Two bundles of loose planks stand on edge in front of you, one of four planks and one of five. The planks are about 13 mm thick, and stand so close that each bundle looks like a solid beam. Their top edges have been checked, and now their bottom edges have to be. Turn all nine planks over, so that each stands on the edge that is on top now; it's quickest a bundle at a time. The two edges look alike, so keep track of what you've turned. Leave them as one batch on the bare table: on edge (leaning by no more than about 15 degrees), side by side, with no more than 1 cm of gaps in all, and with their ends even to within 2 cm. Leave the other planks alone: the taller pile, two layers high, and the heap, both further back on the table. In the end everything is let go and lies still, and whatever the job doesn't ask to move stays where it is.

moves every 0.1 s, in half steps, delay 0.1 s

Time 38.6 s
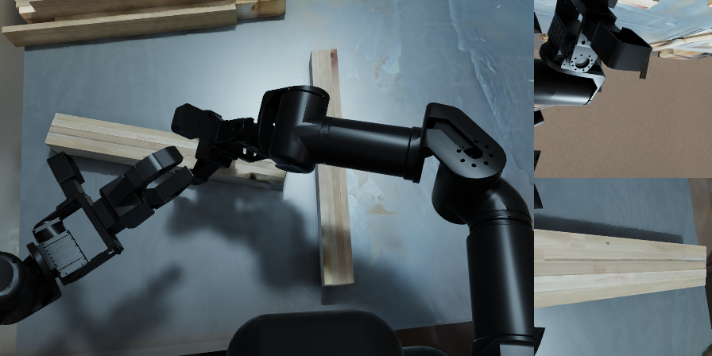C574 R456740330431572512517500599095e571665294 L477678309580500560500400500095e383647206

R483524506
R484524507
R485526505
R485526505
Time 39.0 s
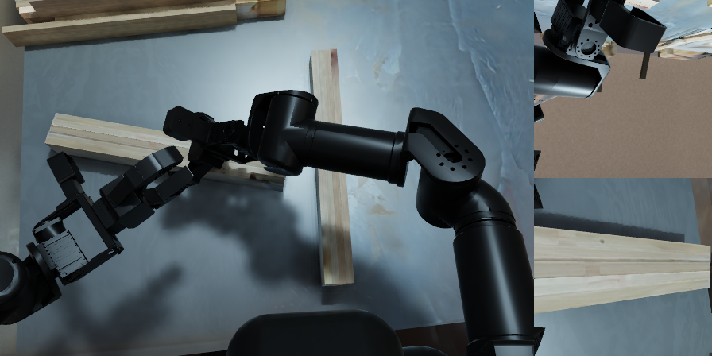C574 R452744331431572512517500599095e566667293 L477678309580500560500400500095e383647206

R492516503498500499460
R499506502498500499460
R502502505500500500460
R501502503500500500460
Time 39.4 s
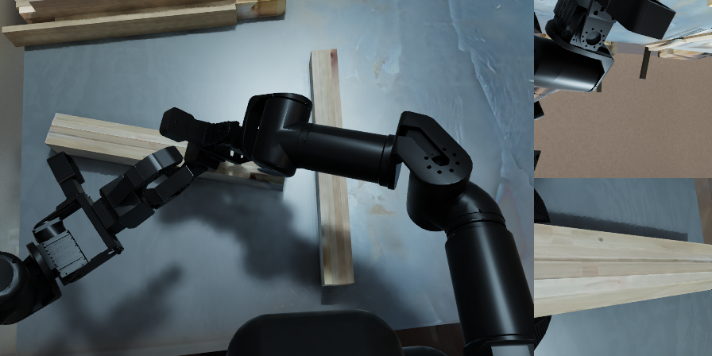C574 R450747331431572511516500599071e563669292 L477678309580500560500400500095e383647206

R502504501500500500460
R502502501500500500460
R502502501500500500460
R511482500494506500490
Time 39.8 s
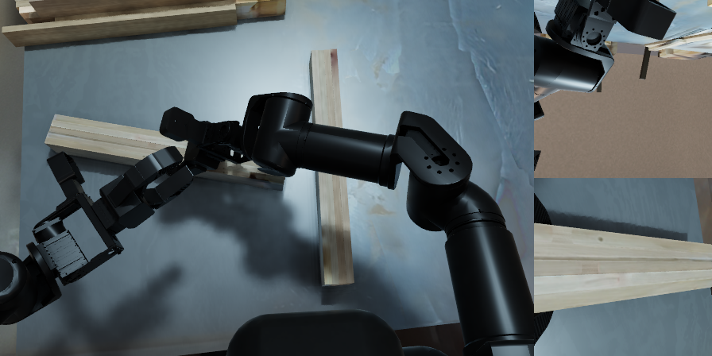C574 R450747331431572511516500599066e564668292 L477678309580500560500400500095e383647206

R518460498487512501490
R526448500480520507490
R525440503478524513490
R522440500474526516490
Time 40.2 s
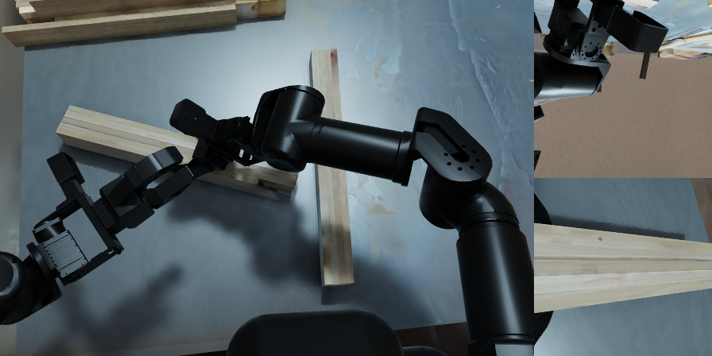C574 R457744330433573510527512595066e569668293 L477678309580500560500400500095e383647206

R519442495474526516490
R521444495474526518490
R520444497475524520490
R522446498477526521490
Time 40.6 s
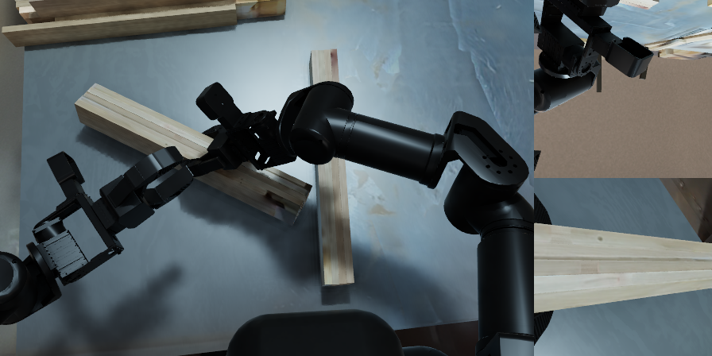C574 R464737328429570509543533584066e580670291 L477678309580500560500400500095e383647206

R522446500477526521490
R520446497478526523490
R522446500480526524490
R524448499479526526490
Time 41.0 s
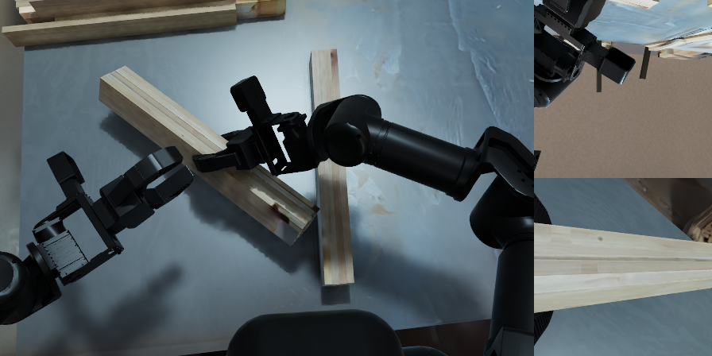C574 R471732327423563512553552567066e592675286 L477678309580500560500400500095e383647206

R524448499479526526490
R524448499481526527490
R524448499483526528490e549528453
R525450497485526528490e548528450
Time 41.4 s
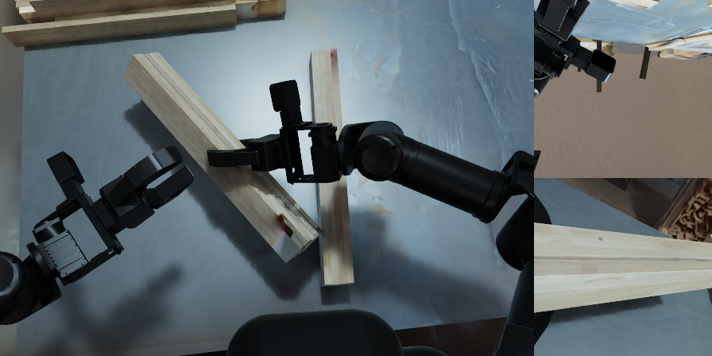C574 R478727326417554518555569546066e603679278 L477678309580500560500400500095e383647206

R525450497484526530490
R527450498486526531490
R527450498487526532490
R525450497489526532490
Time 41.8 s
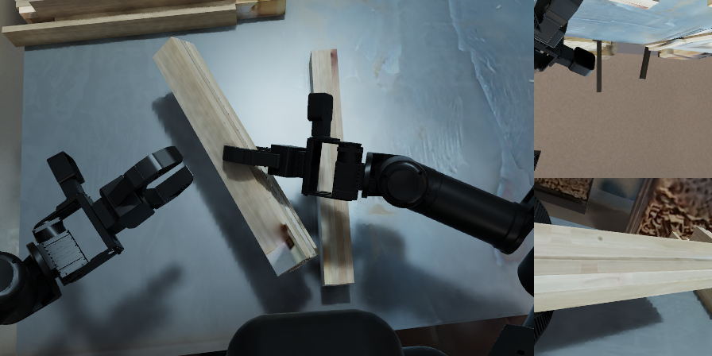C574 R486722325414541529549583526066e613684268 L477678309580500560500400500095e383647206

R526450495489524532490
R526450495491524533490
R527448498493526534490
R527448498495526535490
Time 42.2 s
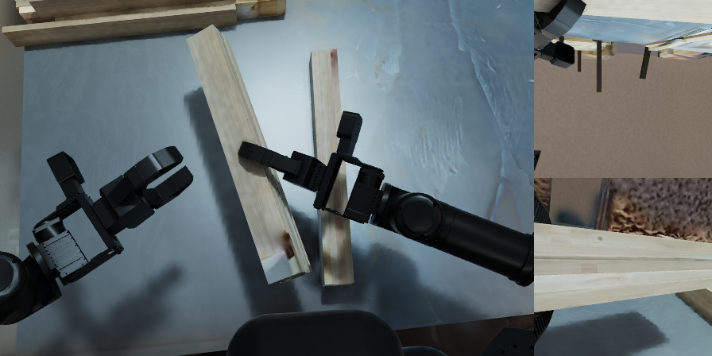C574 R492717324414527543535593510066e619687257 L477678309580500560500400500095e383647206

R527450496498524533490
R527450496499524534490
R527450496499526534490
R521454495501522530490
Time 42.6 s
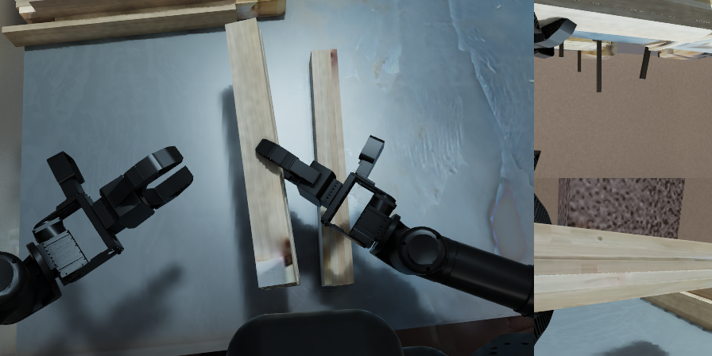C574 R499713323420512558515599500066e622691247 L477678309580500560500400500095e383647206

R517454496502518527490
R506458500504510517490
R499464502507502509490
R497466503508500507490
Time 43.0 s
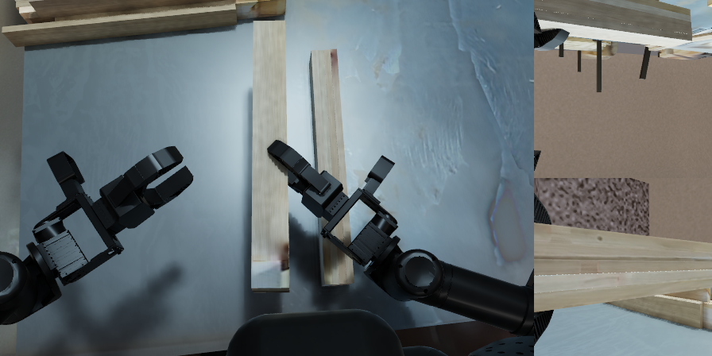C574 R503710322425504567503600497066e622694241 L477678309580500560500400500095e383647206

R496468505507500505490
R498470506507500505490
R498468506507500505490
R497472503507500505490
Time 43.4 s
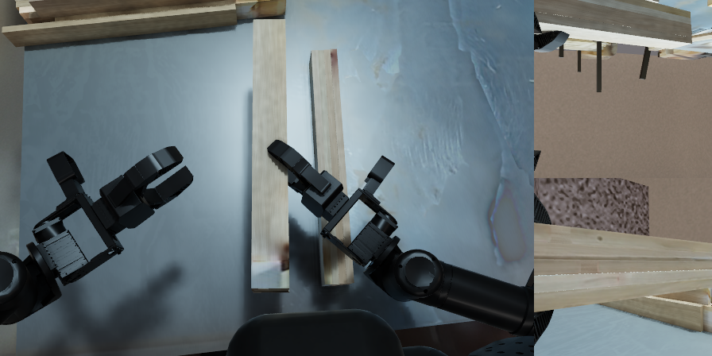C574 R503709322426503567501600498066e622694241 L477678309580500560500400500095e383647206

R497486501
R499494502
hold
hold
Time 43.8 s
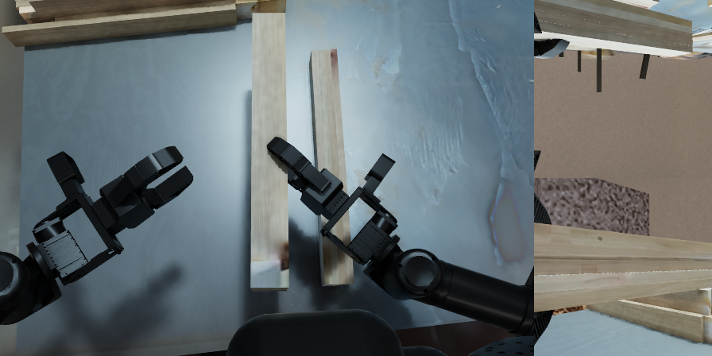C574 R502707323425500567500600500066e621694241 L477678309580500560500400500095e383647206

hold
hold
L502508507e499502508
L505528526e501510535
L511556549e504522566
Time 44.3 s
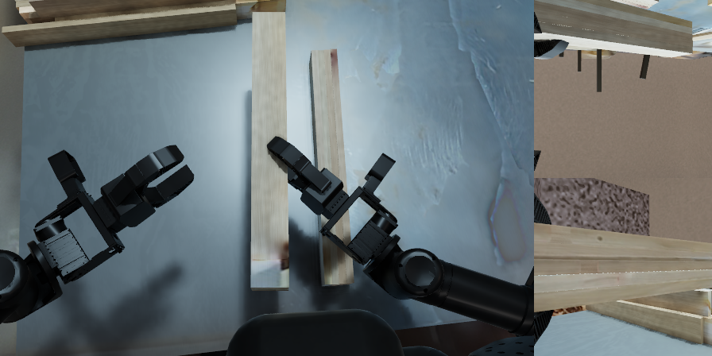C574 R502706323425500567500600500066e621694241 L477679311580499560499400500095e383648209

L520580564497500503500e512534589
L533592569e523544599
L542590568500502500500e531550601
L549586556e537552590
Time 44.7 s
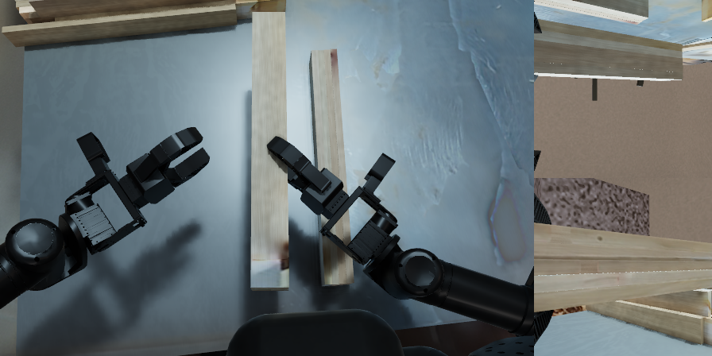C574 R502706323425500567500600500066e621694241 L484696325581500559500400500095e387655227

L541572542500502500500e536544568
L529546524e525528540
L508520512e511512515
L501504503
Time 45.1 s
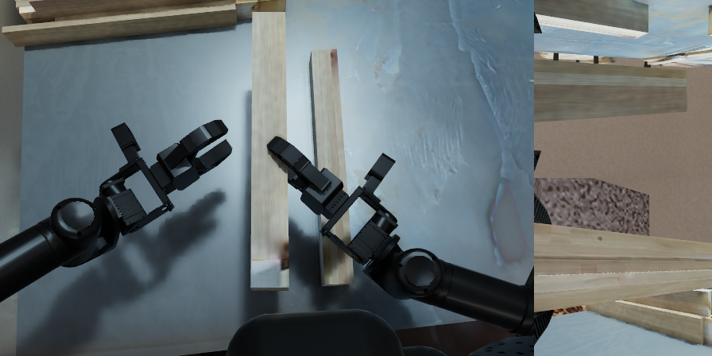C574 R502706323425500567500600500066e621694241 L490706331581500558500400500095e392662238

hold
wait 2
L511500500
L522500500
L529500498
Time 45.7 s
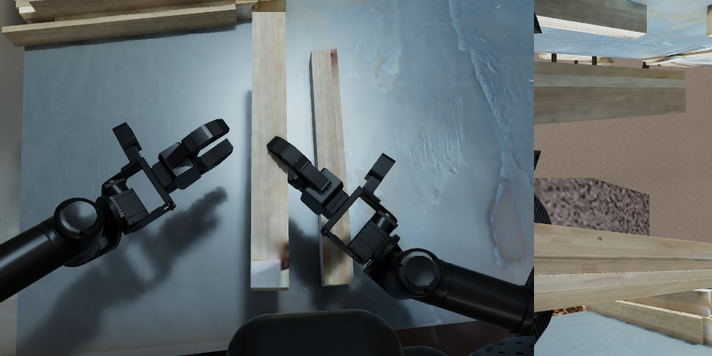C574 R502706323425500567500600500066e621694241 L492706331581500559500400500095e393663239

L526500500
L522500500
L520500499
L515500500
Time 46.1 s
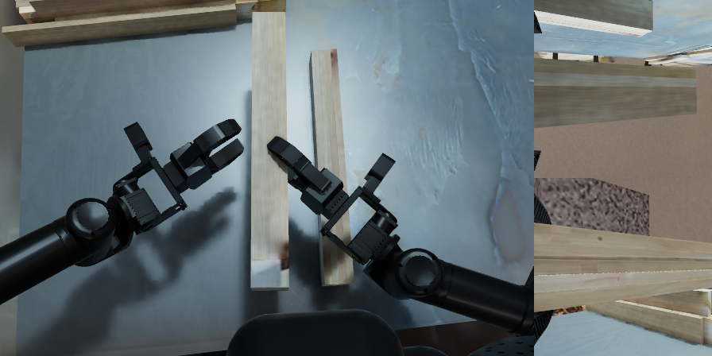C574 R502706323425500567500600500066e621694241 L496706331581500559500400500095e394664241

L515500500
L515500500
L516500498
L513500499
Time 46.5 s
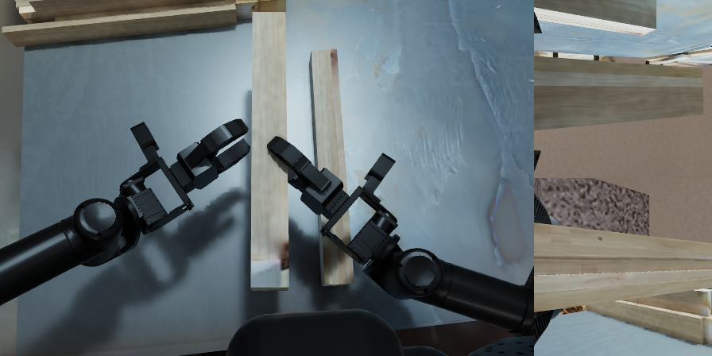C574 R502706323425500567500600500066e621694241 L499706331581500559500400500095e395665242

L511500500
L511500500
L509500499
L509500499
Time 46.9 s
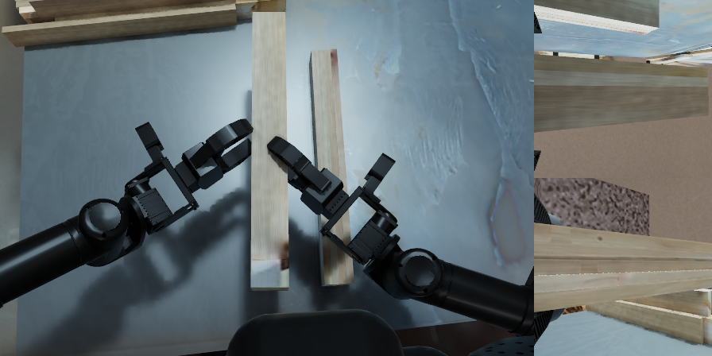C574 R502706323425500567500600500066e621694241 L501706331581500559500400500095e396665243

L509502499
L509500499
L509500499
L508500501
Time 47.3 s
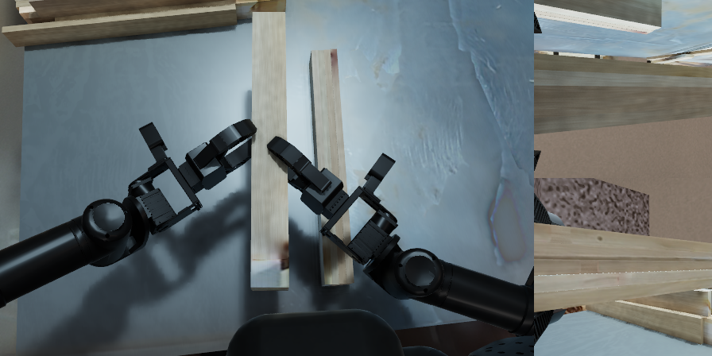C574 R502706323425500567500600500066e621694241 L502706331581500559500400500095e396666244

L507500498
L507502498
L509502499
L509500499
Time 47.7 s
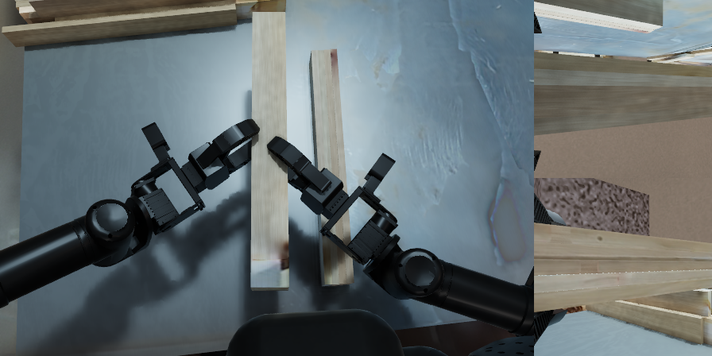C574 R502706323425500567500600500066e621694241 L504706331581500559500400500095e397666244

L506500500
L506500500
L504500500500500500460
L502500501500500500460
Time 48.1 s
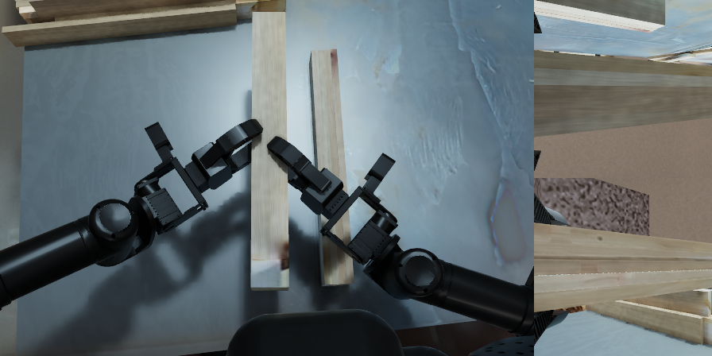C574 R502706323425500567500600500066e621694241 L505706331581500559500400500093e397666245

L500500500500500500460
L500502500500500500460
L500502500500500500460
L500502500500500500460
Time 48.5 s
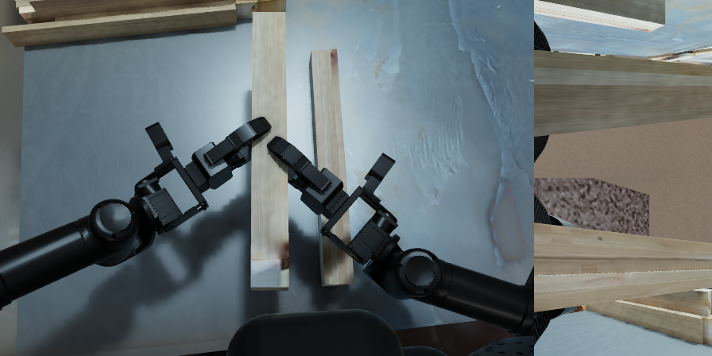C574 R502706323426500567500600500066e621694241 L505706331581500559500400500066e397666245

L500502500500500500460
hold
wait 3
R498500499500500500530
R498500499500500500530
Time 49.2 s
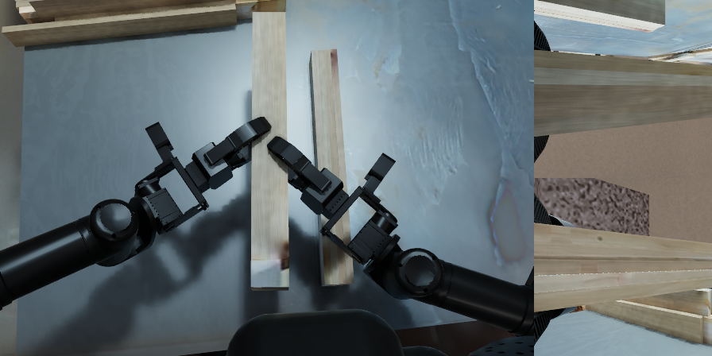C574 R502706323426500567500600500066e621694241 L505706331581500559500400500066e397666245

R501500498500500500527
R503508499499500497514 L495494507
R503514499 L495490507
R501514498 L499488504
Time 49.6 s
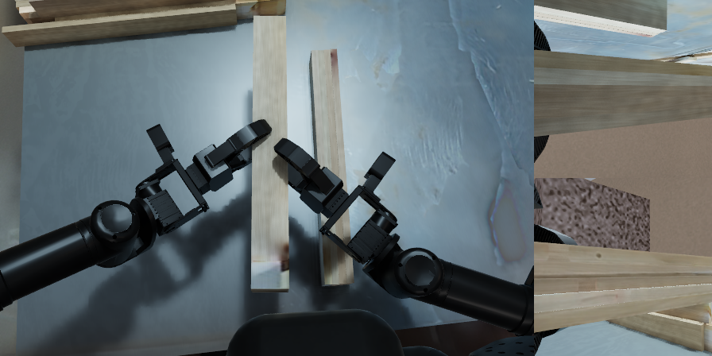C574 R502704323425498567499600502095e621694242 L505708331581501559501400501066e397667245

R501514498 L501490503
R501512498 L504490500
R513512499 L504490500
R526510500 L505490498
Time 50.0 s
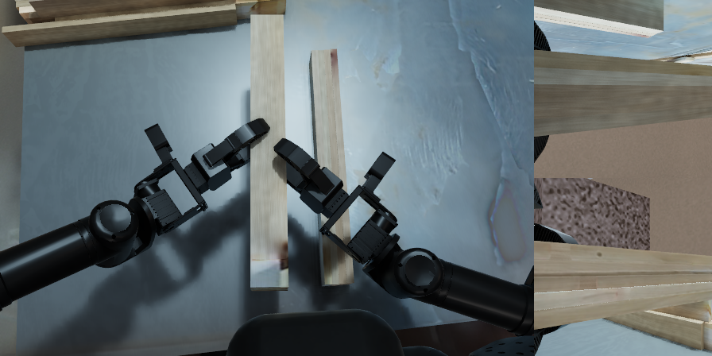C574 R503705323425499567499600501095e622693241 L504708331581501559501400500066e397667245

R529504498 L504492500
R529500498 L503496499
R518500498
R517502500498500499460
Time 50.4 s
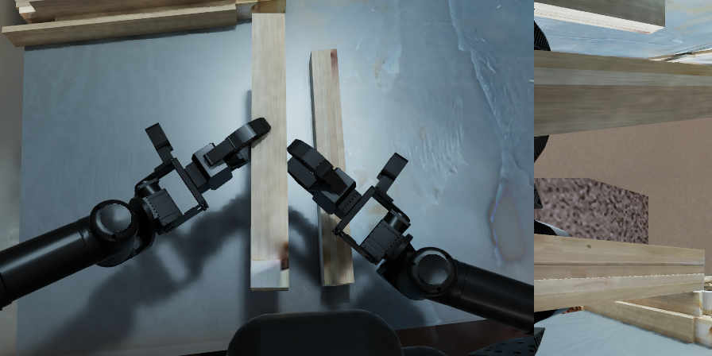C574 R509706323426500567500600501095e627689240 L505707331581500559500400500066e397666245

R522504498498498499460
R528506500499498497460
R528506500499500497460
R522504500500500500460
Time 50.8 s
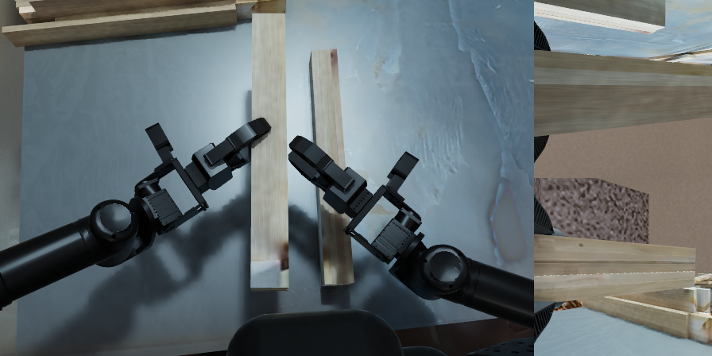C574 R513706323425501566501600500055e630685240 L505707331581500559500400500066e397666245

R519508501499498497460
R523514503498498493463
R528516507498500493476
R528516505498498493490
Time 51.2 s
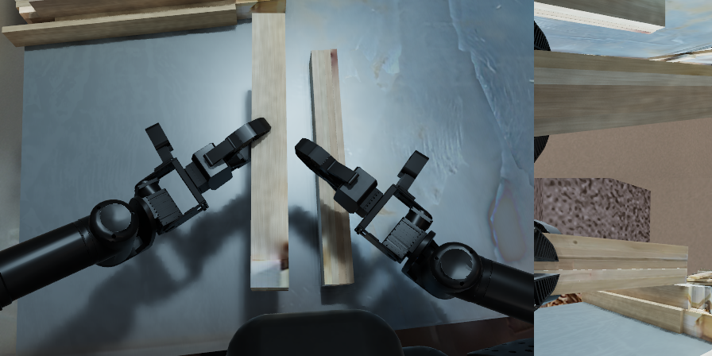C574 R518708323425503566504600500000e633681240 L505707331581500559500400500066e397667245

R522514504500498494500
R521514506500500494500
R522516504498500493500
R526518504498498493500
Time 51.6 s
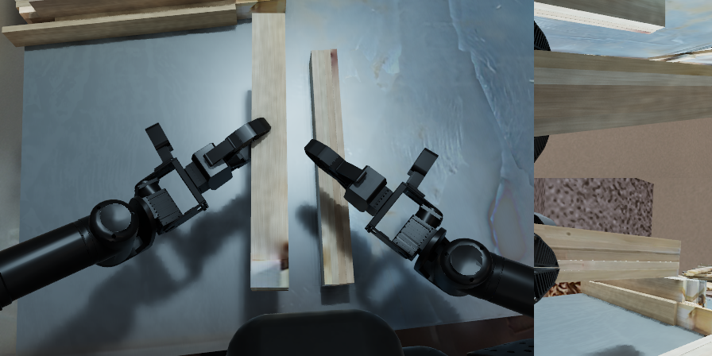C574 R522710324424506565508600500000e635677240 L505707331581500559500400500066e397667245

R526518504498498493500
R521514506498500493500
R522514504498500493500
R524516505498498493500
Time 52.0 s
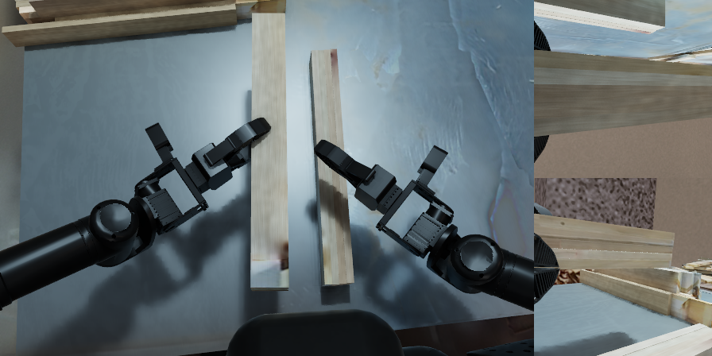C574 R526713325424510564513599500000e637673240 L505707331581500559500400500066e397667245

R528518507498498493500
R528516507498498493500
R521514506
R521512506500500494500
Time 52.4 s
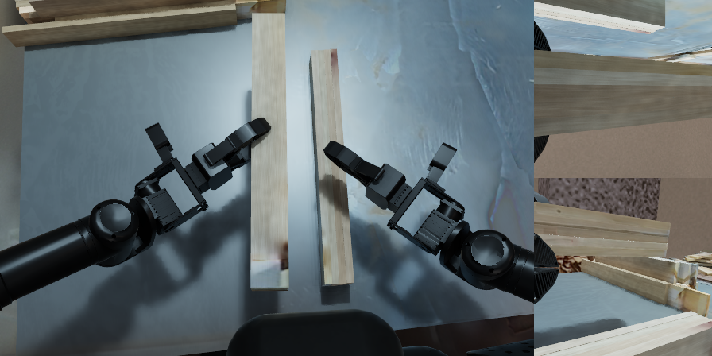C574 R531716325423514563518598500000e639669240 L505707331581500559500400500066e397667245

R524516505499500491500
R526518504499498491500
R526518506498498493500
R521512506500500494500
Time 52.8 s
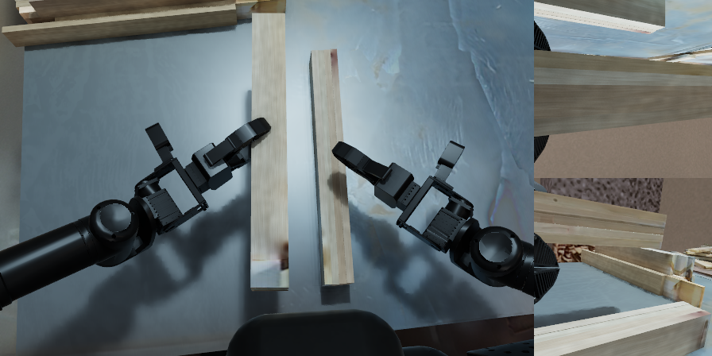C574 R536719326424518562523597500000e640666240 L505707331581500559500400500066e397667245

R521514506500500494500
R524518505500498494500
R526520506499498491500
R526520506499498491500
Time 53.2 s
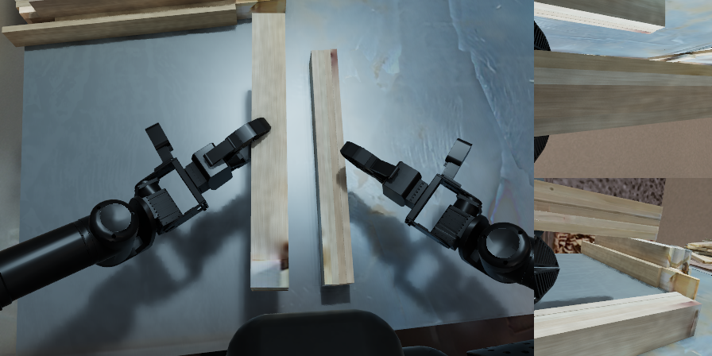C574 R540721327424521561527596500000e641664240 L505707331581500559500400500066e397667245

R518516503498498493500
R518520503499498491500
R516526502499498491500
R520530504499498491500
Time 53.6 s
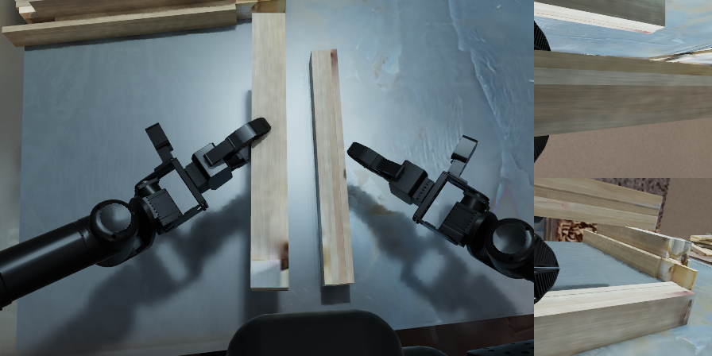C574 R544725328424526560532595501000e642662240 L505707331581500559500400500066e397667245

R518530503498498488500
R514522501499500491500
R508522501498498493500
R508530501497498490500
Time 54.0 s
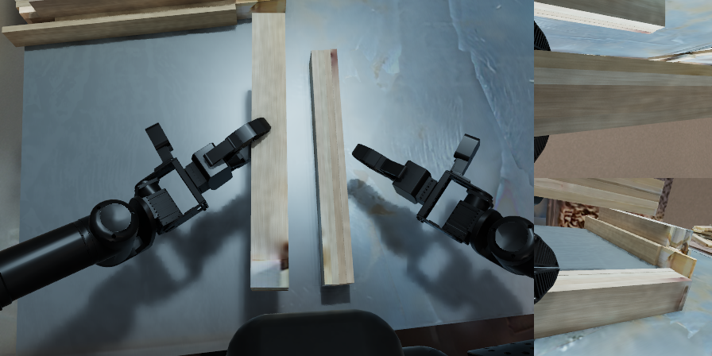C574 R546729328425530559538592501000e641663240 L505707331581500559500400500066e397667245

R508532501500498489500
R506532500499498491500
R504528500498498493500
R500524500498498493500
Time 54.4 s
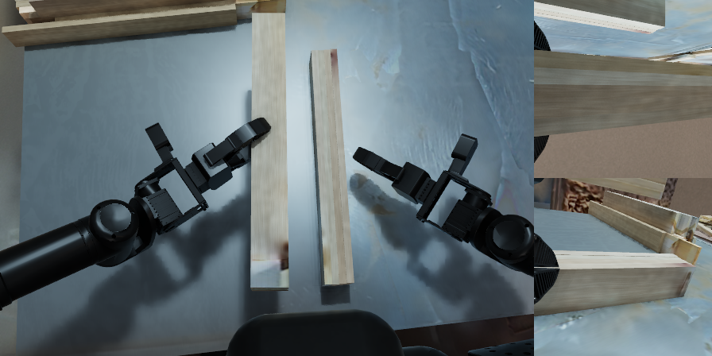C574 R548735329426536557545589502000e641665241 L505707331581500559500400500066e397667245

R498526499498498493500
R499526497498500493500
R501524498498500493500
R500520500498498495500
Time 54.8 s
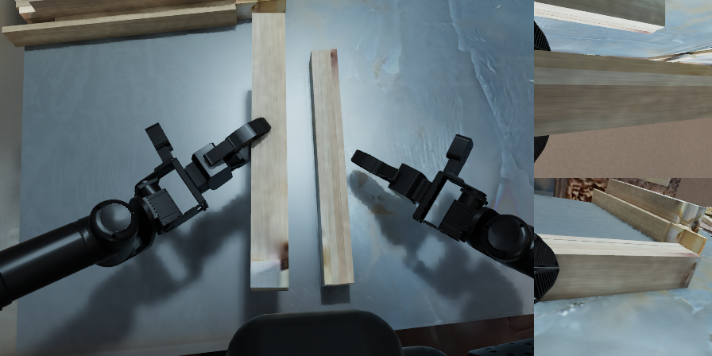C574 R547739329428539557549587502000e640667241 L505707331581500559500400500066e397667245

R500520500498498495500
R500518500
R499518497500500496500
R499518497
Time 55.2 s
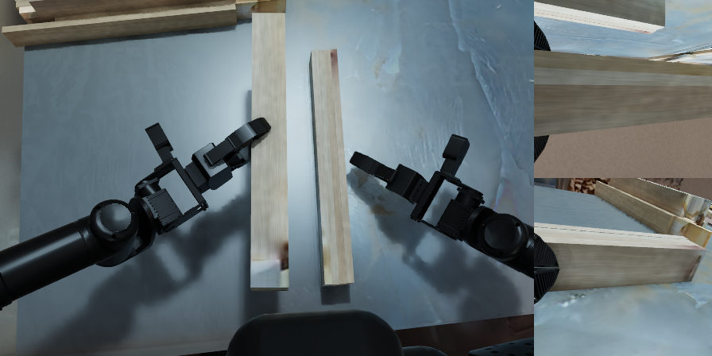C574 R547742329428542556551586502000e639668242 L505707331581500559500400500066e397667245

R498514499500500496500
R500514500
R500512500499500497500
R501514498500498496500
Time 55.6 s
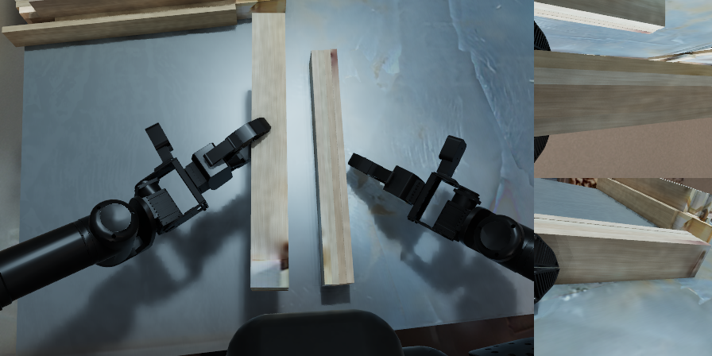C574 R547745329429543556553585502000e638670242 L505707331581500559500400500066e397667245

R501514498
R500514500497500497500
R499514497
R498512499499500497500
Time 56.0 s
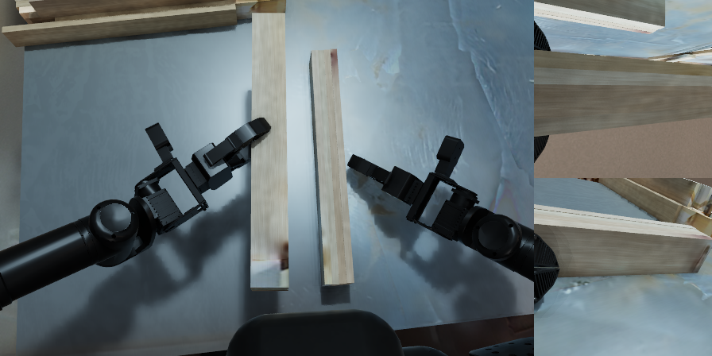C574 R547746329430545555555583502000e638671242 L505707331581500559500400500066e397667245

R501516498500498496500
R500514500
R500510500
R501506498
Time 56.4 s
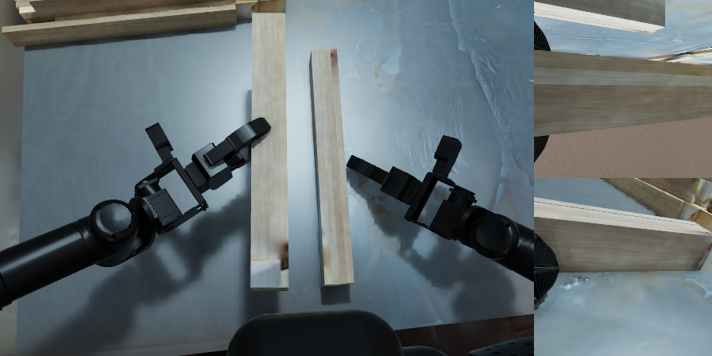C574 R547748329430546555557582503000e637672243 L505707331581500559500400500066e397667245

R501504498
R501504498
R501504498
hold
hold
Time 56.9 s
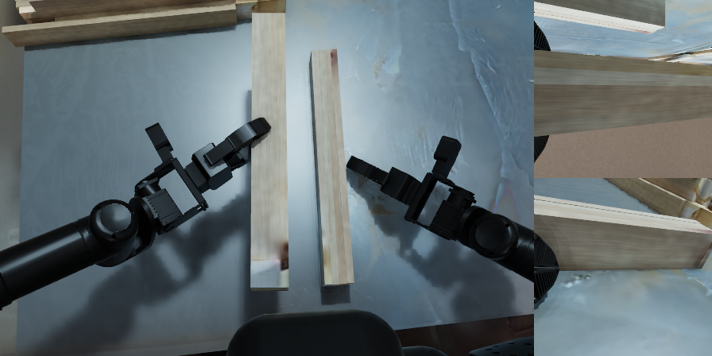C574 R547749329430547554557582503000e637672243 L505707331581500559500400500066e397666245

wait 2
L502504501500500506490
L502508501499500513490
L502514501498500521490
L501520498498500527490
L500526500500498532490
